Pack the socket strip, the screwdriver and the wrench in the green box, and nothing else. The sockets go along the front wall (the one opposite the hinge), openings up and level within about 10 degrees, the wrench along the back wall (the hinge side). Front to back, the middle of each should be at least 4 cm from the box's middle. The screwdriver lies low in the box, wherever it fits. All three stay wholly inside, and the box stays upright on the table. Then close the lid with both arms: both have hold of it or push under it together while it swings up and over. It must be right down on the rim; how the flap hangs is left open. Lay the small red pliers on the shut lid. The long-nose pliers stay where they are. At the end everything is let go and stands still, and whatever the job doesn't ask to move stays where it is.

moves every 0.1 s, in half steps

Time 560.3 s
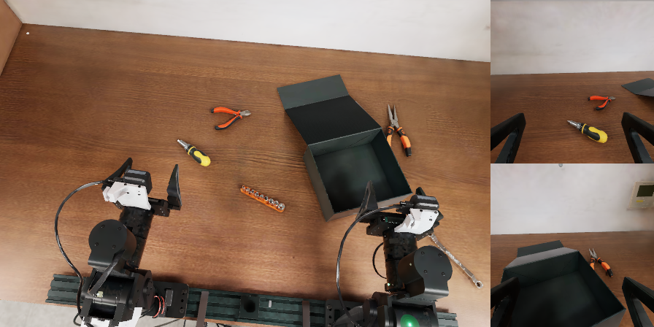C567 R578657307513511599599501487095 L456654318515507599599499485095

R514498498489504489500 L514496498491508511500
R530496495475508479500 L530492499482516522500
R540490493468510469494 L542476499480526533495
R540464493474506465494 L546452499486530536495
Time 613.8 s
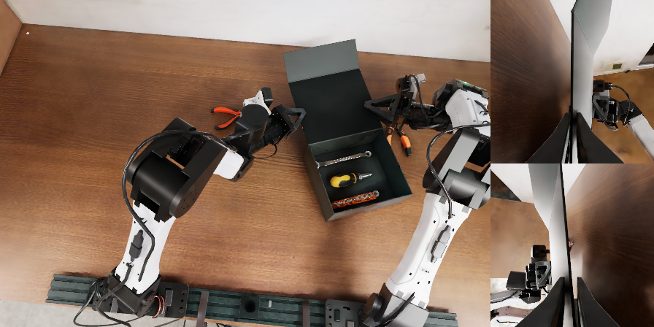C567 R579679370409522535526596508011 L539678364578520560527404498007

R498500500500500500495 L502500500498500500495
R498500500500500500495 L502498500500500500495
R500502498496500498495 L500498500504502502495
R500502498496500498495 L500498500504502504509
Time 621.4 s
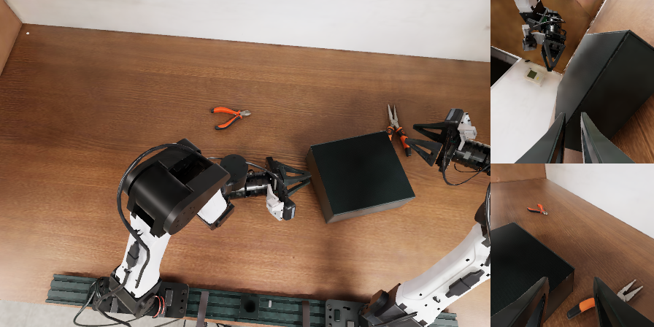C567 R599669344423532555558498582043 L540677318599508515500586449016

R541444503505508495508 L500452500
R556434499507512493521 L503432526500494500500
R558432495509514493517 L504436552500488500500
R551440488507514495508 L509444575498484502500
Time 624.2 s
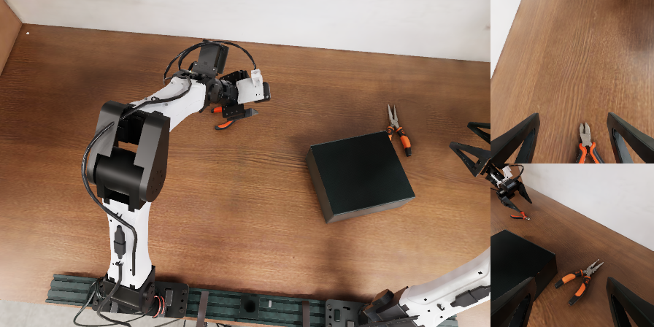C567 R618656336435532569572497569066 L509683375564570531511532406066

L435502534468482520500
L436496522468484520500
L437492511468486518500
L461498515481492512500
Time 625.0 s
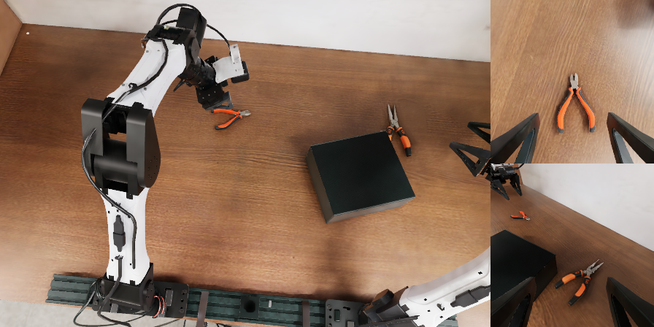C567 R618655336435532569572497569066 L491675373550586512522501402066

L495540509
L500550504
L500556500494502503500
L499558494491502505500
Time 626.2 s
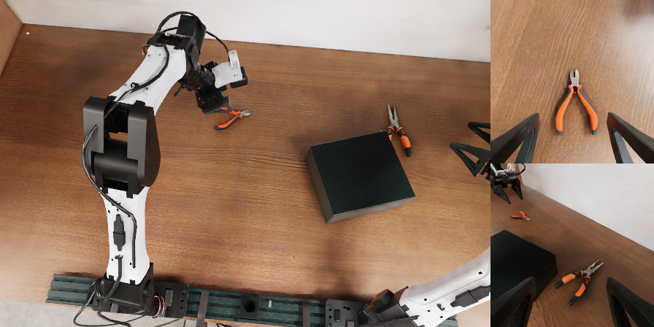C567 R618655336435532569572497569066 L491680373549586512522501403066

L500538498494502503500
L500532498
L500520500
L500508502
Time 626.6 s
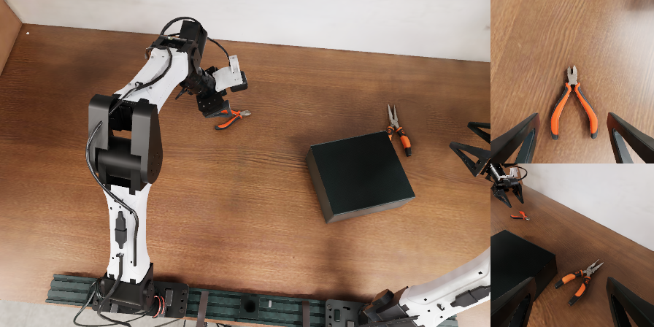C567 R618655336435532569572497569066 L491685372549587509522498403066

hold
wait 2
L522518497
L540534495
L547546487
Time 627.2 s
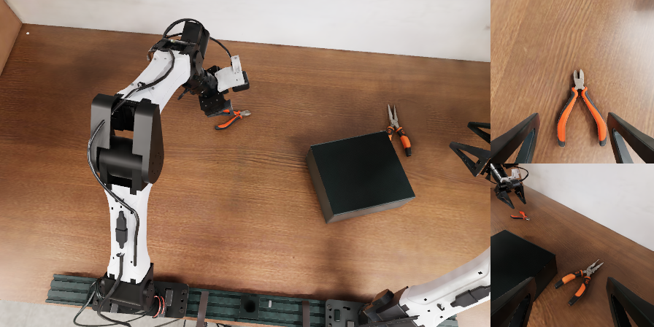C567 R618655336435532569572497569066 L493687374549586512521502402066

L541552485492498501500
L525546491492494501500
L512538497492492501500
L508532497494492501500
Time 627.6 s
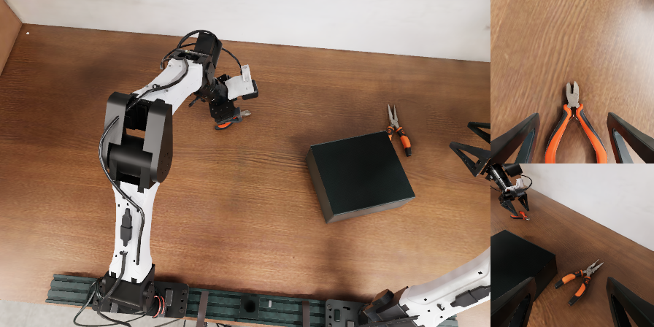C567 R618655336435532569572497569066 L497694374549587511521501402066

L508526499494492501500
L506524497494494501500
L508522497494494501500
L508520499496494500500
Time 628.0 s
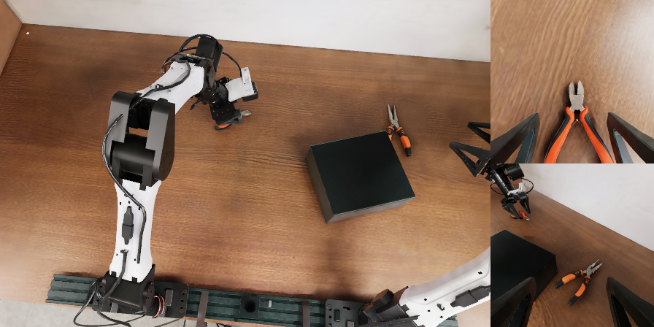C567 R618655336435532569572497569066 L497698375548587512524500403066

L510518499496494500500
L509514495
L509512491
L509506491
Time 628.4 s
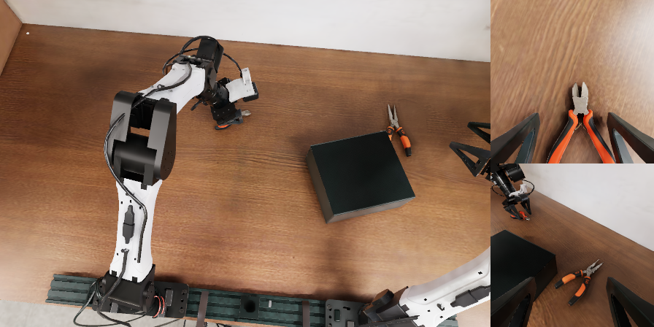C567 R618655336435532569572497569066 L498699375548587513525500403066

L507506491
L507506491
L507506491
L507504491
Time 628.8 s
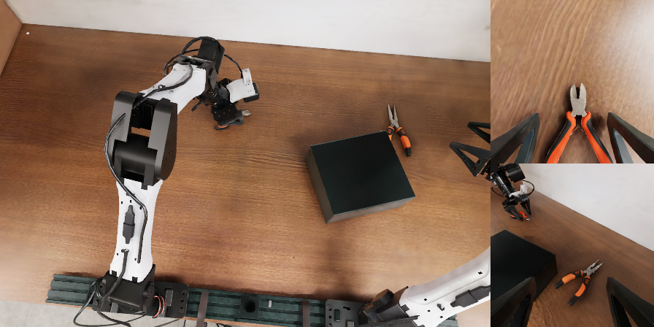C567 R618655336435532569572497569066 L498699375548587512526500403066

L503502494
L502502498
hold
hold
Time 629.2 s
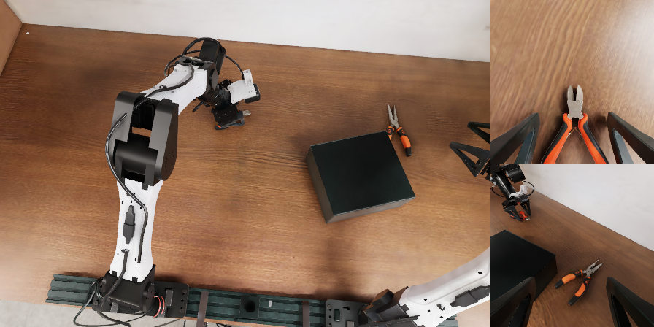C567 R618655336435532569572497569066 L499700374548587511526499403066

L500500500500500500460
L500500500500500500460
L500500500500502500460
L496502498500500502469
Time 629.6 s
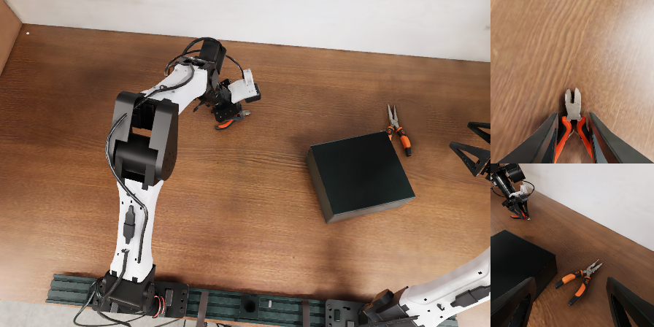C567 R618655336435532569572497569066 L499699374549587512526499403030

L494502499500500502470
L494504499498500502471
L494504499498500502471
L497462508504500502490
L500420518510500501490
L518378518512498501490
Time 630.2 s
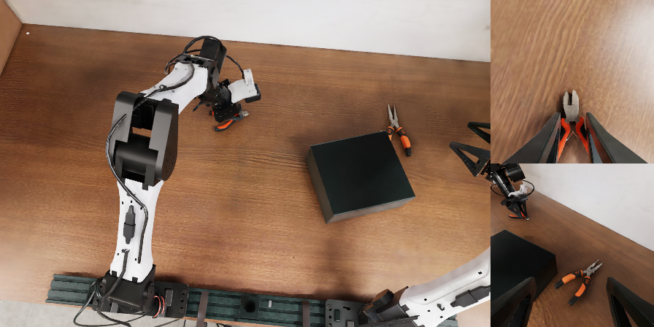C567 R618655336435532569572497569066 L499698373546588508526495404025

L541342519516496498475
L544350529523498493475
L565374523520492496475
L574406510508482501490
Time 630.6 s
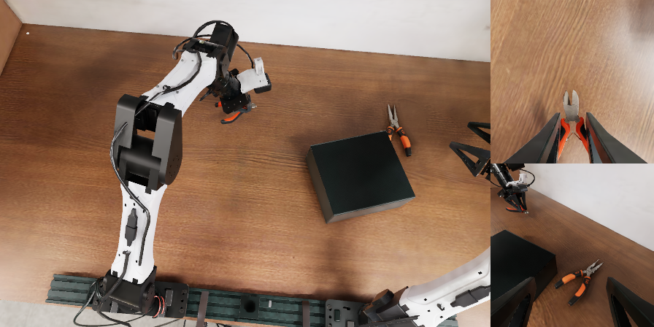C567 R618655336435532569572497569066 L505687373544589509528497404025

L585428500501476506490
L592434495501472506490
L588448494501470506490
L577456491501466506490
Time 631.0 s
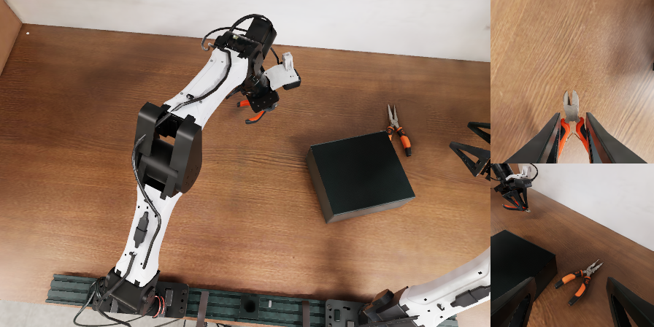C567 R618655336435532569572497569066 L520680368537592511537496407025

L555462502502472504490
L554458498504472502490
L564456493506470501490
L571454486506468501490
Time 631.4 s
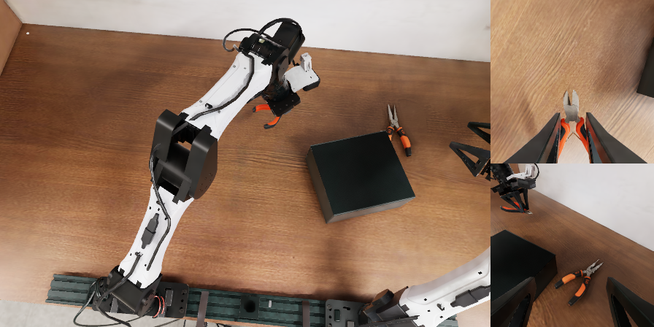C567 R618655336435532569572497569066 L529677365531594514548497413025

L561458489506474499490
L563460485508474497490
L562462481508470497490
L566460478510466499490
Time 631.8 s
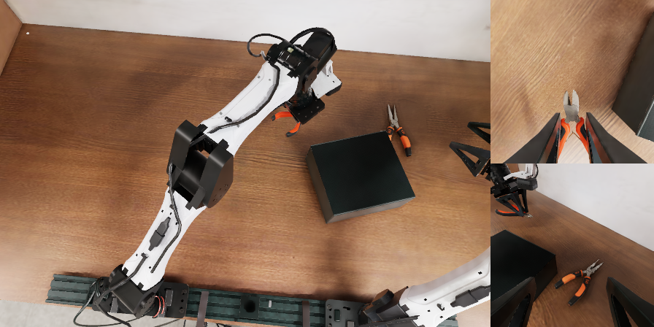C567 R618655336435532569572497569066 L540675359527594518558499418025

L554462484510474497490
L560462481511474493490
L560460479513472490490
L566456476515468488490
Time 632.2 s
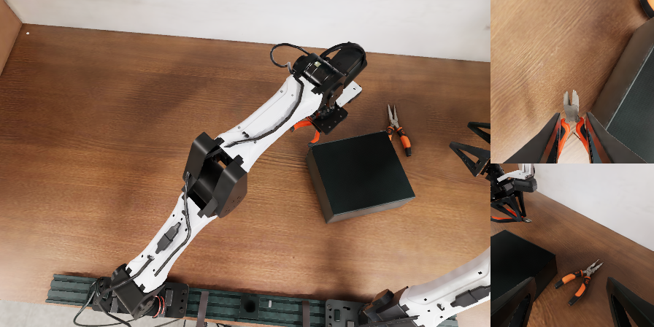C567 R618655336435532569572497569066 L549674354525594522565501424025

L556458483515472488490
L560460475515472486490
L559462471514470484490
L560462465514468484490
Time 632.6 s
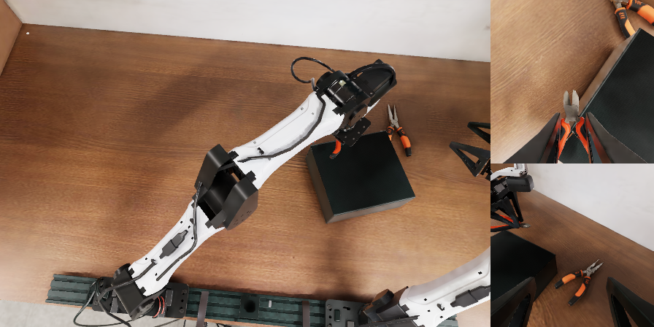C567 R618655336435532569572497569066 L560671346526591531574502433025

L545466469511474489490
L544466465511474487490
L548464464512470482490
L553464458514468480490
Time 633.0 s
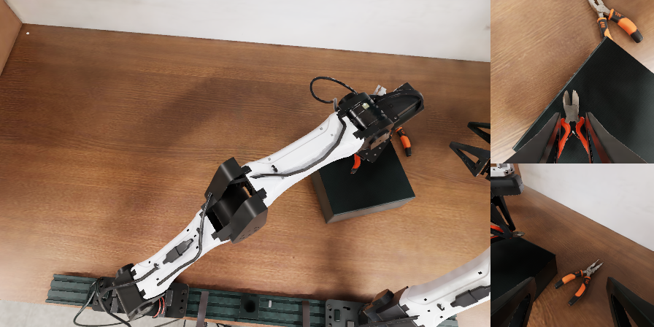C567 R618655336435532569572497569066 L569670338527589537581500441025

L538468465510474485490
L536482462509472487490
L531492468509470487490
L526496481509472489490
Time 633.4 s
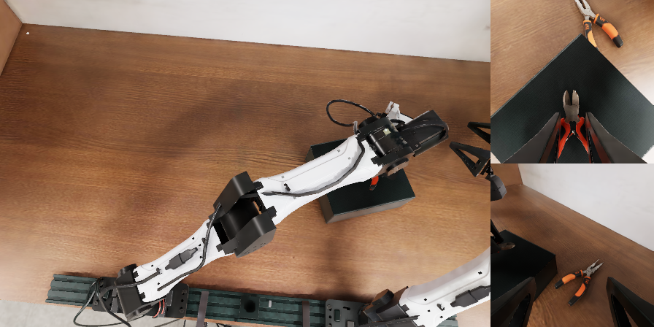C567 R618655336435532569572497569066 L575670329527587542587497451025

L511512493505480495490
L500522502504486500490
L495518509504490502490
L493512509502494502490
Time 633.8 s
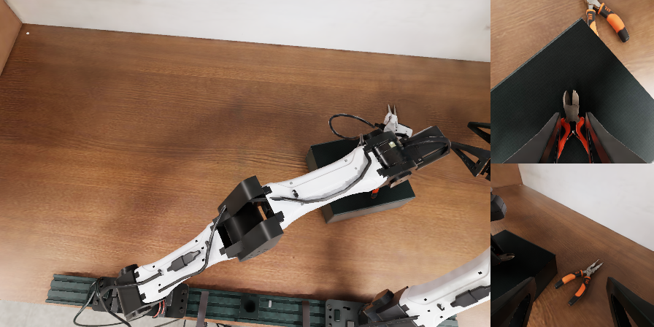C567 R618655336435532569572497569066 L576675327523587543589498455025

L495504511
L497506510504496500490
L495504509504496502490
L497500506
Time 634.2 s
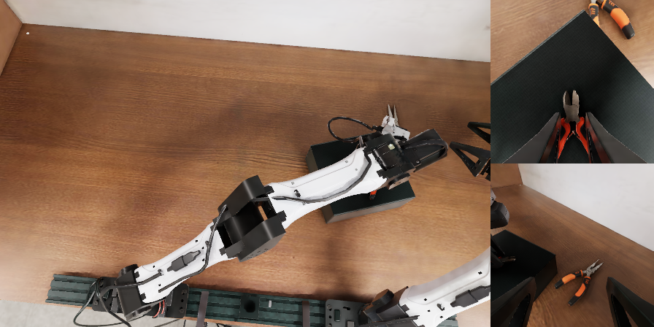C567 R618655336435532569572497569066 L575678327522588543590499456025

L495506509502498502490
L493508509
L496506504
L496508504
L496506504
L496506504
L496506504
L496506504
L496508504
L496506504
L496506504500498502525
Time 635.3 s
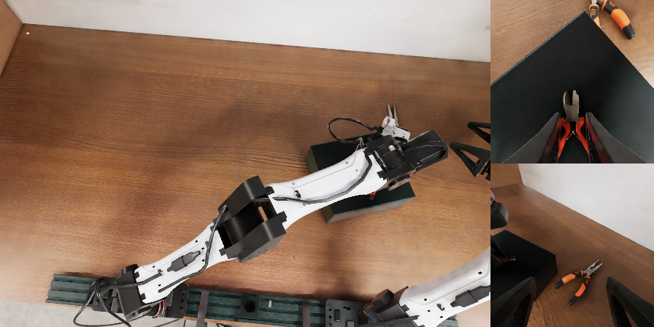C567 R618655336435532569572497569066 L575678327521587544590500456025

L496506504500498502525
L496506504500498500521
L497500506
L496500504
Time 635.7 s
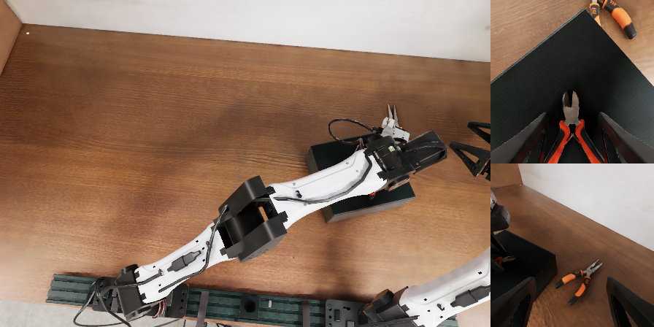C567 R618655336435532569572497569066 L576679327521587544590500456049

L494500503
L496486504
L499472506
L499430508505500491500
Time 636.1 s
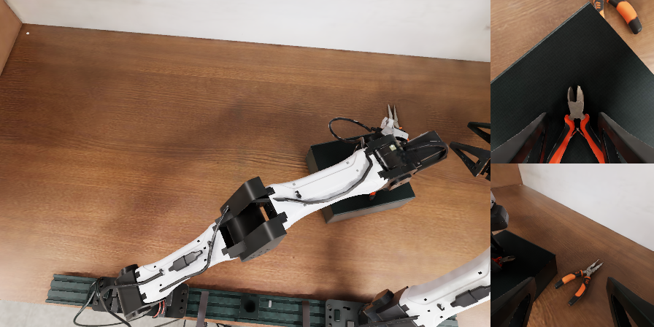C567 R618655336435532569572497569066 L574679327518588543590502457049

L506392513510498479500
L478384519508494483506
L449372526505490489506
L429370532503486494500
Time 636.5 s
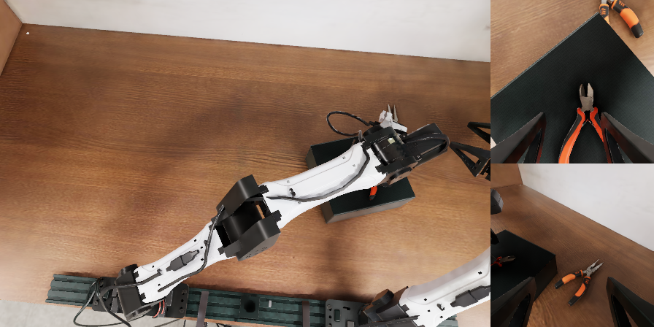C567 R618655336435532569572497569066 L569673328516589543591504459054

L447390532505488489500
L450400524508490485509
L439402509508490485509
L426406503507490489505
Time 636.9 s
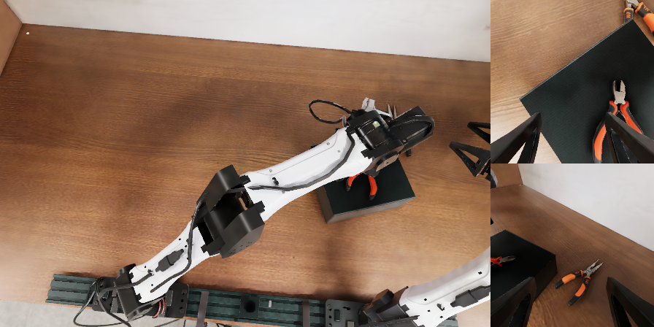C567 R618655336435532569572497569066 L561668330513590543593504463062

L420412503509488487507
L416428502509488487507
L411442496507488491500
L411450492507488491500
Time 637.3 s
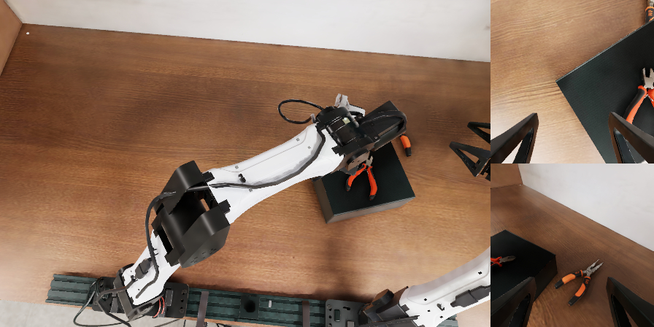C567 R618655336435532569572497569066 L545663329511589543595503469069

L414454492509488491500
L420458491509488491500
L441456497509492491500
L453460495509494489500
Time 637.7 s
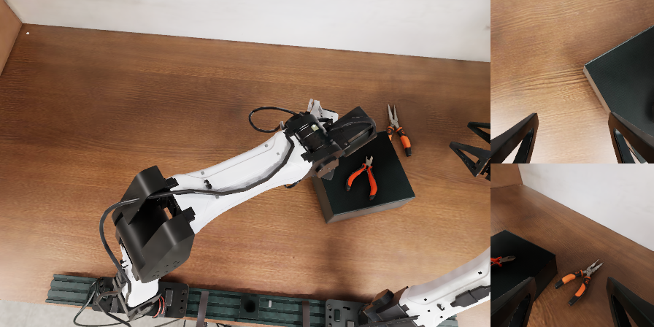C567 R618655336435532569572497569066 L534663326509589544596503473069

L463466492509496491500
L465468490509496491500
L471466493509496491500
L475464497509496491500
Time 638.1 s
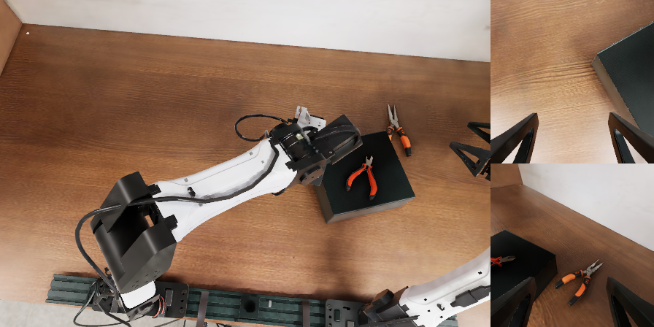C567 R618655336435532569572497569066 L528665323509589544596503473069

L480462498509496491500
L482462500509496491500
L482462500509496491500
L484462502509496491500
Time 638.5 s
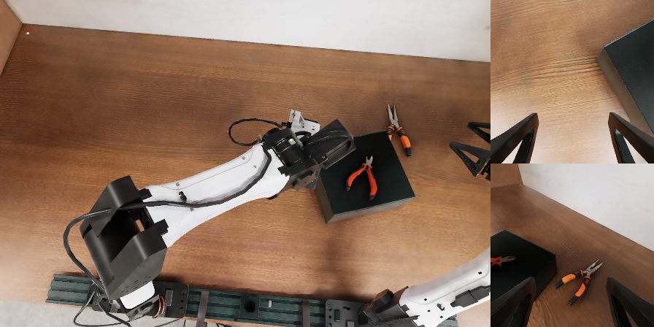C567 R618655336435532569572497569066 L526666322509589544596504474069

L486462502509496491500
L491462505509498491500
L495460507509498491500
L497460508509498491500
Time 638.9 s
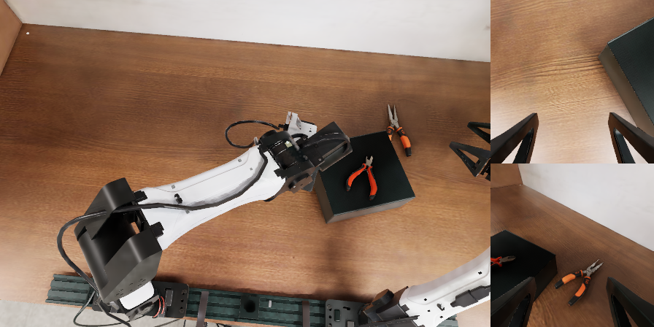C567 R618655336435532569572497569066 L524666321508589544597504474069

L497460510509498491500
L497460508509498491500
L497460508509498491500
L497466508507498491500
L499480506505498495500
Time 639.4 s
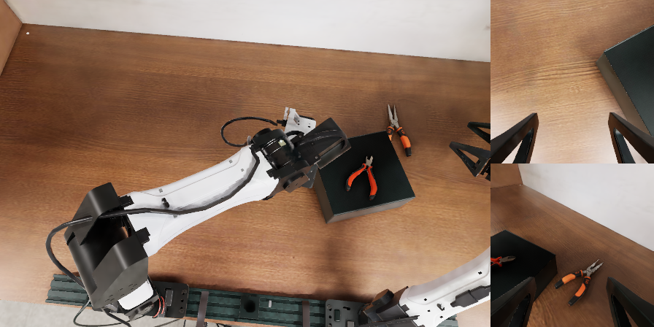C567 R618655336435532569572497569066 L524661322512587547597501475069

L498494504
hold
hold
hold
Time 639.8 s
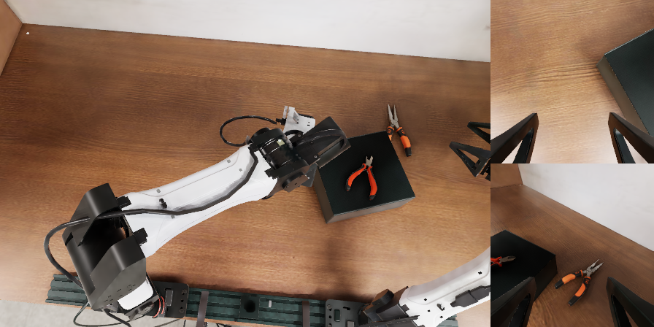C567 R618655336435532569572497569066 L524661322512587548597501475069

hold
hold
hold
hold
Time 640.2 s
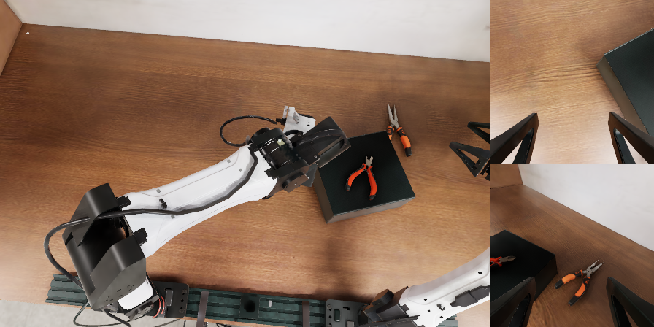C567 R618655336435532569572497569066 L524661322512587548597501475069

hold
hold
hold
hold
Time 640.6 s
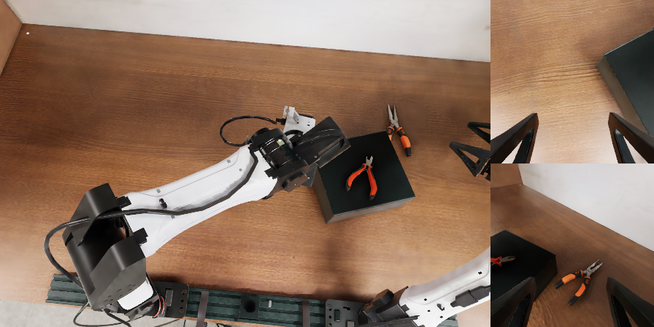C567 R618655336435532569572497569066 L524661322512587548597501475069

hold
hold
hold
hold
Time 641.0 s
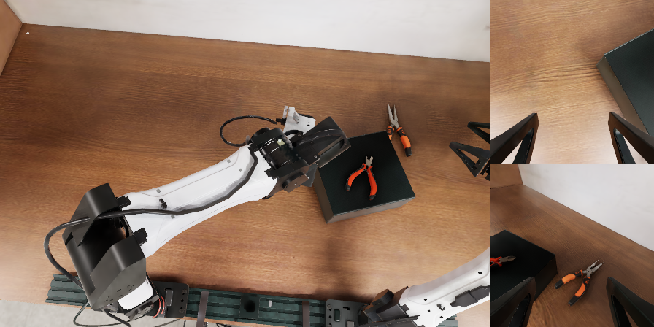C567 R618655336435532569572497569066 L524661322512587548597501475069

done
